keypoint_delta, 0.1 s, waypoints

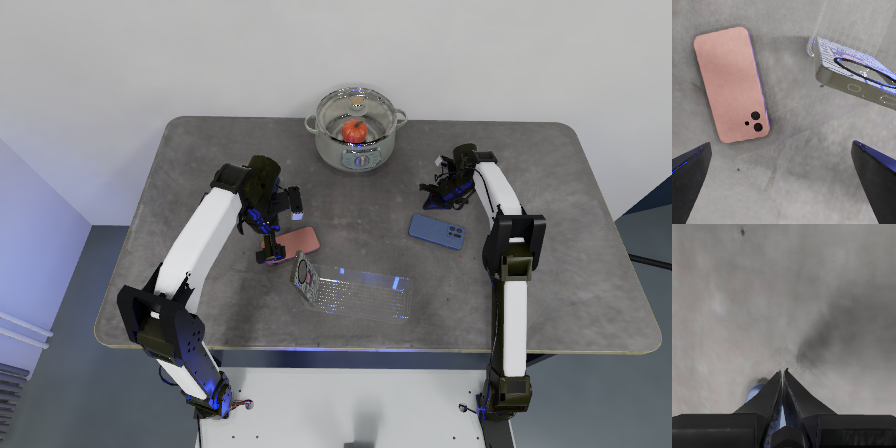R 265 901 602, -46 88 9, 89 46 1, 0. L -130 744 408, 15 99 7, 18 4 -98, 87. Camera 925, 1 86 52, 100 -1 0

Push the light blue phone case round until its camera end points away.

R500511500498501491498501491 L486505520517501506485499507
